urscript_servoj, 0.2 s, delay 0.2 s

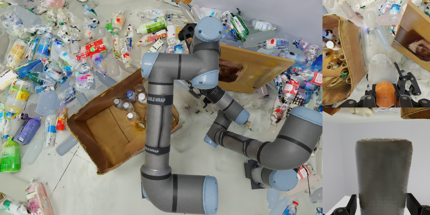R joints -37 -117 -125 68 82 179, 513 99 513, 70 71 11, -71 70 0, 75. L joints -98 -99 -63 -108 90 -29, 514 101 627, 0 -1 -100, 36 -93 1, 26. Camera 211 261 1550, 15 -1 -99, -8 -100 0
servoj([-0.6401, -2.0456, -2.1790, 1.1918, 1.4292, 3.1180]) # right
rq_move(38) # right
servoj([-1.7048, -1.7216, -1.1027, -1.8868, 1.5657, -0.5069]) # left
rq_move(180) # left

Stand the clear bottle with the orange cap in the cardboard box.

servoj([-0.6480, -1.9296, -2.3680, 1.1699, 1.4363, 3.1273]) # right
rq_move(1) # right
servoj([-1.6130, -1.6713, -1.1594, -1.8808, 1.5667, -0.4153]) # left
rq_move(255) # left
